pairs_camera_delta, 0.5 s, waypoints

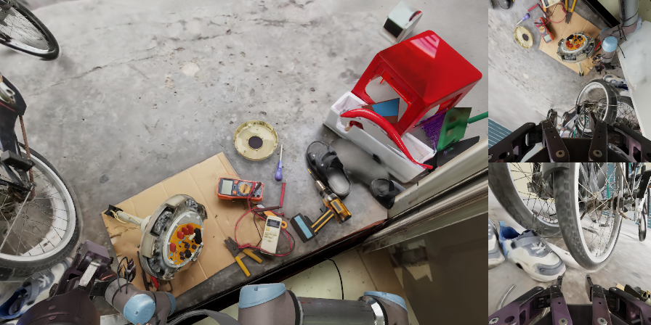R -537 361 982, -81 -20 56, 36 -92 18, 41. L -236 150 393, -42 -16 90, -53 85 -9, 57. Camera 1138, 0 -42 -91

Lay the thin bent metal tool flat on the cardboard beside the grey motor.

R: position x=-39 y=+102 z=+20 rotation rx=-11.1 ry=-2.1 rz=-24.5 grip=+1 | L: position x=+0 y=+0 z=+0 grip=+1
